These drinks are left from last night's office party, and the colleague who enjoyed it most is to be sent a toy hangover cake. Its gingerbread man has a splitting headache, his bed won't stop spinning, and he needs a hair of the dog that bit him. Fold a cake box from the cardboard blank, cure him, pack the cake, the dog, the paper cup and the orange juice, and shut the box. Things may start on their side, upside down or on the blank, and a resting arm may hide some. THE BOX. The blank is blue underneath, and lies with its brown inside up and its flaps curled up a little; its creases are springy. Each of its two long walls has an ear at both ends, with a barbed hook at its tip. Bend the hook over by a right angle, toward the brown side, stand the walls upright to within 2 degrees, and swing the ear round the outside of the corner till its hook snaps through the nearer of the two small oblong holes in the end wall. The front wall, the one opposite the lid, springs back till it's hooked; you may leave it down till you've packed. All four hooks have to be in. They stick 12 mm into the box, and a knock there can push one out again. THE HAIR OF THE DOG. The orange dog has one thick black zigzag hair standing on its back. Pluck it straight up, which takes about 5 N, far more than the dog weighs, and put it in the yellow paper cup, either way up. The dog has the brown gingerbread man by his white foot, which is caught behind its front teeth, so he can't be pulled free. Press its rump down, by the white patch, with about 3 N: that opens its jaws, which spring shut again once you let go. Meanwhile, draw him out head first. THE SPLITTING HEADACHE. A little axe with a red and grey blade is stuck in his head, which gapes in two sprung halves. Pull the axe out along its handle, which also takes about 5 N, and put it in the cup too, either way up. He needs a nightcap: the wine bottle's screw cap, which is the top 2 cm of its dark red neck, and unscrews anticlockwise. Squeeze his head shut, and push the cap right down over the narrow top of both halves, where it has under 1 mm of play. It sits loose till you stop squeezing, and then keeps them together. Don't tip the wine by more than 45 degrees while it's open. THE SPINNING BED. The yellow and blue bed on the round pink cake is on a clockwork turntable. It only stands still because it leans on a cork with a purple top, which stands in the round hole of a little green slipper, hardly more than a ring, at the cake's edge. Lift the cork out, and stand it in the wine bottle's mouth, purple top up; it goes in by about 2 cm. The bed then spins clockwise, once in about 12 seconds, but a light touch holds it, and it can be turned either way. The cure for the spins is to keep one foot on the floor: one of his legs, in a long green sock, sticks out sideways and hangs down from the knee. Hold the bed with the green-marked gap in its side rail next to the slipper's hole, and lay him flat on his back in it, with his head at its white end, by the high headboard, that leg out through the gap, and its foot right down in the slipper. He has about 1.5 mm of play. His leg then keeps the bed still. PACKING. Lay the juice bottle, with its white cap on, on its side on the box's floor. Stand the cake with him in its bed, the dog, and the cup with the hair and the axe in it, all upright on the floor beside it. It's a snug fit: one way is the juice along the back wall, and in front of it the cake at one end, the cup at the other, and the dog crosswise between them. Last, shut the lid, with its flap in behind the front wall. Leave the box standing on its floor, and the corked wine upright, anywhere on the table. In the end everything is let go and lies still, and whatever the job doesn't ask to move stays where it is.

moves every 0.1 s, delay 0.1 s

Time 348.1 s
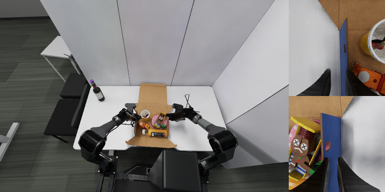C557 R541731350467592522593536492012 L472726352510594533599493491022

R487493540501502516507 L511489516507497505500
R486492544503502517507 L506492510505499501500
R487491543504502516500 L506493507504500499500
R491491545506503516507 L506493507504500499500
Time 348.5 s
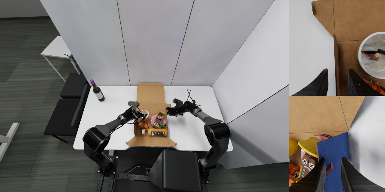C557 R539732362452585520585551488019 L474725355502593537600501494025

R494491546506504517506 L506494506503501499500
R495492544506504515500 L506494506503501499500
R499491545508504515506 L506493506503501499500
R504492547509505514506 L506493507504501498500
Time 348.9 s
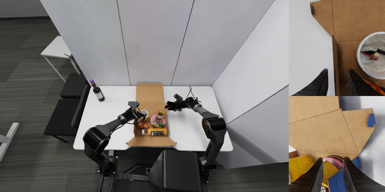C557 R538732375439575526574566487026 L474725355501593537600501495025

R507492546510505513500 L507493507504501498500
R511492546511506513506 L507493507504501498500
R514491546512506512505 L507493507504501498500
R515491543511506511500 L507493507504501498500
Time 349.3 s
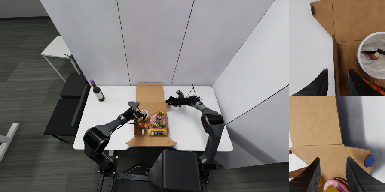C557 R541732388431563536563577488033 L474725355501593537600501495025

R515494544512507511505 L507493507504501498500
R515496544512507510505 L506494506503501498500
R514498542512507509500 L505495505503501498500
R510496530509505506500 L504496503
